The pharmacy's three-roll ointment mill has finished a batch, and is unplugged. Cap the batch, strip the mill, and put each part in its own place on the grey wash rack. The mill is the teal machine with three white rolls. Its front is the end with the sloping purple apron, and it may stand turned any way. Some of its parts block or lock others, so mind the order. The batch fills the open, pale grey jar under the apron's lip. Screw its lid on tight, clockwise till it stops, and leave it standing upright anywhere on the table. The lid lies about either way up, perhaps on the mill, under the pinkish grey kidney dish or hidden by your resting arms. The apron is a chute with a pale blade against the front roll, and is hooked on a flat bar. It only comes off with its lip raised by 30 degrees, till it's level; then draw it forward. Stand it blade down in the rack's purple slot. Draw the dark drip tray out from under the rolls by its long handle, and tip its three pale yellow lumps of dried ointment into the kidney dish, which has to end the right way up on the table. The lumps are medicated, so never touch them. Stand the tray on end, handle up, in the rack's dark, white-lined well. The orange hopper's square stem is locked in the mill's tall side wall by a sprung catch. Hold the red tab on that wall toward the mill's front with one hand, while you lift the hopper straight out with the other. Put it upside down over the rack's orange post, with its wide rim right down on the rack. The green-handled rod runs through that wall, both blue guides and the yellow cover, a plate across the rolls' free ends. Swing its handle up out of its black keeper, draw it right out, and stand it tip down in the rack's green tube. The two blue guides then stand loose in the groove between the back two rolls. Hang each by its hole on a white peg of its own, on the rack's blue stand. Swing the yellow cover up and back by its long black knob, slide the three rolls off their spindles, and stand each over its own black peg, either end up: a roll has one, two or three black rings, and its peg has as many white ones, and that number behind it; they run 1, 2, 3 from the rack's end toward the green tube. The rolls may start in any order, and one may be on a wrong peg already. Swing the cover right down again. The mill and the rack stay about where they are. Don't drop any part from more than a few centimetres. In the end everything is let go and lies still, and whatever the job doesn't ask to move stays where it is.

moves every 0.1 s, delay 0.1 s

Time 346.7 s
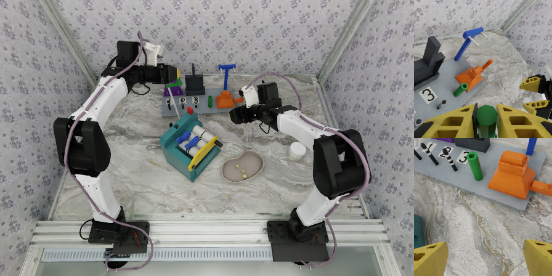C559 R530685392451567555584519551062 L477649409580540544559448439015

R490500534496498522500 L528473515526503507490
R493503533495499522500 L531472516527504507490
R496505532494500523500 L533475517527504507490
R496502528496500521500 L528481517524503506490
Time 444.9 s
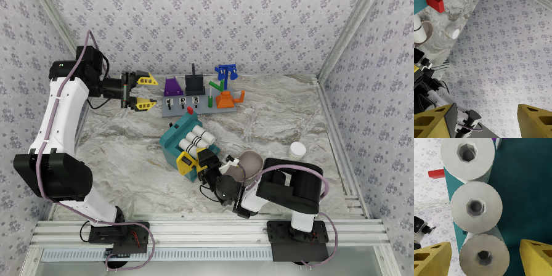C559 R490681343449504586492599490056 L464627366594531512519419556049

hold
R500499500500500500460
R500499500500500500460
R500499500500500500463
R500500499500500500466
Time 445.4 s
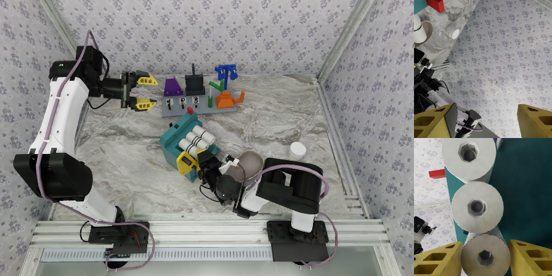C559 R490681343449504586491599491036 L464627366594531512519419556049

R500500500500500500466
R500500500500500500466
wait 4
R509500491 L505501494506502500500
R518501483 L509501488511503501505
R528501477 L512500481518504501505
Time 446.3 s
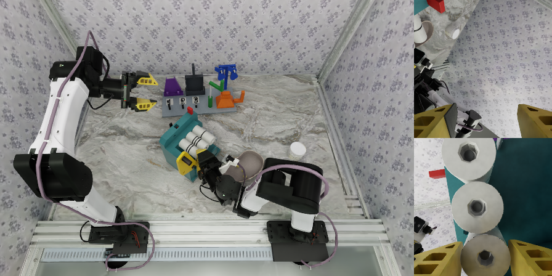C559 R491681343449504586491599491036 L464629366594531512519419556051

R534501473 L514494478526505502500
R534501473 L516491478530505503500
R534501473 L515493481531505503500
R534501473 L514496484531504504500
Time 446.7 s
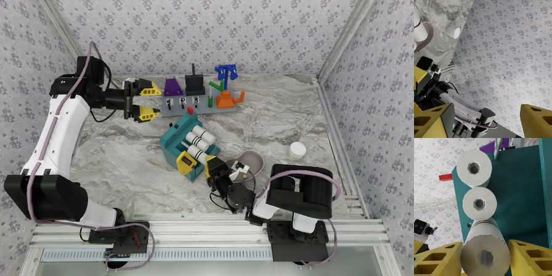C559 R500681335449504586492599491036 L468628356595528513522410537054

R535501473 L514498486531503504500
R532499477 L514497487532503504500
R529496480 L513496487533503504500
R523478493501504507490 L513495488534502504500
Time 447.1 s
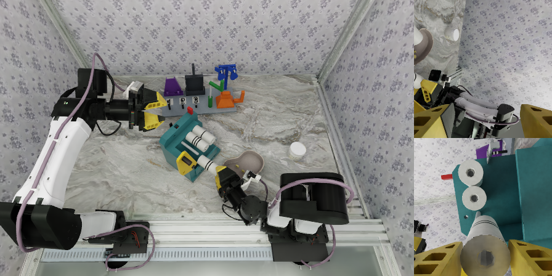C559 R508683327447506584496599490036 L471628350595527515524405517054

R520466501503505511490 L513495488534502504500
R515457508504503515490 L512495490532502503500
R512458511505501514490 L510493493530501503500
R509464512505500512490 L508494497526500502500
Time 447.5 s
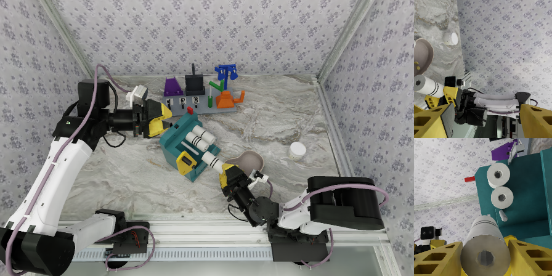C559 R513671328450496586482598494036 L475628342596524517526404490054

R502461510506496512490 L510495500523499502500
R496456509506492514490 L512497503520499502500
R492450508507490516490 L513497504519499502500
R489446506507488516490 L513497508516498502500
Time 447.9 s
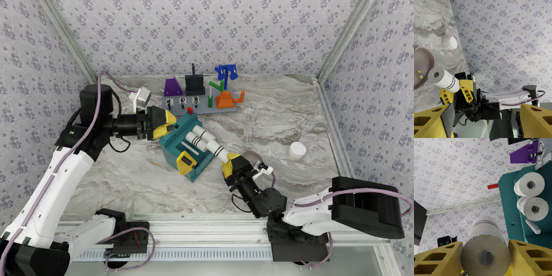C559 R514660333450486585472596499036 L479629340596523517527406477054

R487448503505487514490 L513497511513497502500
R487450502504487513490 L513497512511497501500
R489460499503488511490 L510498513509496501500
R486470501502489509490 L506499513507496500500
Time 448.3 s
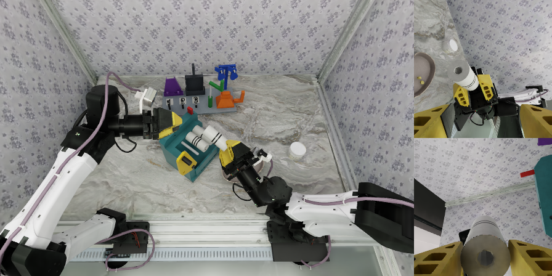C559 R512648335445478581464593501036 L482629340596524517528408471054

R485477502502490508490 L504500512506496500500
R485474503502491509490 L503500511505496500500
R486475502503491509490 L503499510505497500500
R489475500503492509490 L503499509504497500500
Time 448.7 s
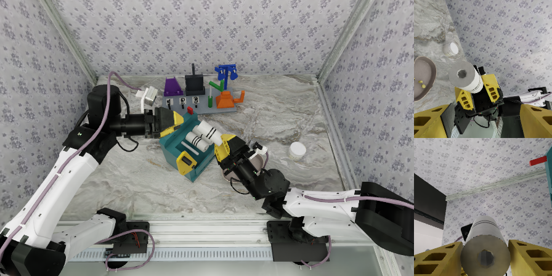C559 R507645338440476576462593499036 L482629341595523519528409469054

R491476500503493509490 L502499508503498500500
R493475499503494510490 L501499505503498500500
R494475500503495510490 L501498503
R495475500503495510490
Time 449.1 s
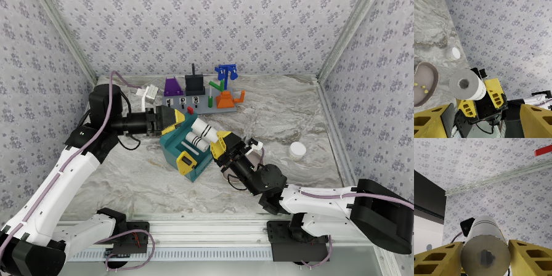C559 R504643339437476574462592497036 L483629343595523522529410468054

R496474500503496510490
R499475498503496510490
R500477497503497510490
R501480497503498509490
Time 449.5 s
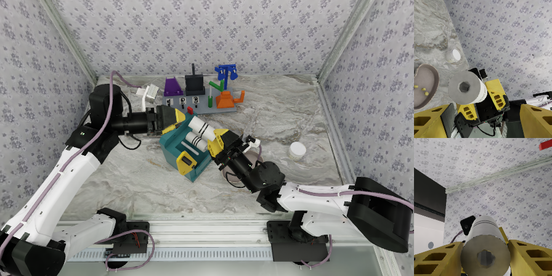C559 R503642339436475572461592497036 L483629343595523522529410467054

R502480498503498509490
R503478497503498509490
R503477497503498510490
R503478497503499509490
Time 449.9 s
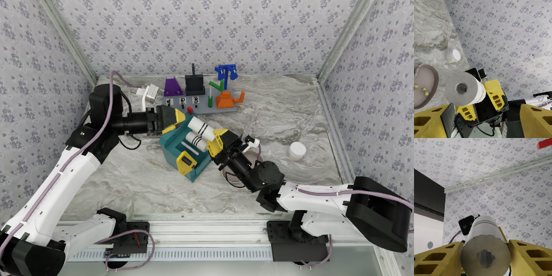C559 R502642340435475572460592496036 L483629343595523522529410467054

R504481497503499508490
R503486498502499506490
R503492498502500504490
R502495499
